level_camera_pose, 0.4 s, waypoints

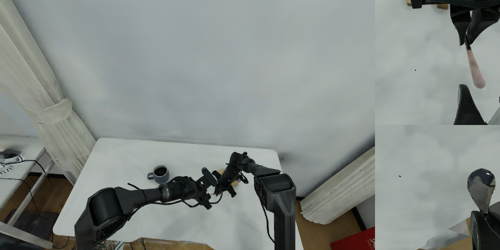R 145 901 377, -35 90 -27, 57 -2 -82, 8. L 74 813 334, 39 88 26, 55 1 -84, 35. Camera 1036, 0 74 67, 100 0 0
R536725344465590473557498418008 L519703334539588526555501416035

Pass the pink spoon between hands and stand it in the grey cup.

R536725344465590473557498418000 L523711335539588526556500417034
